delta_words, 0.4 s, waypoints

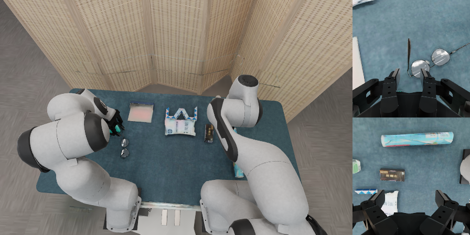R 248 851 411, -1 100 -4, -5 -4 -100, 85. L -314 1049 464, 39 90 -18, -36 -3 -93, 36. Camera 1147, 1 88 47, 100 -1 0

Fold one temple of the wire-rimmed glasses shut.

L right 2 up 5 near 48 tipnear 3 ccw 1 tipleft 10 close 1
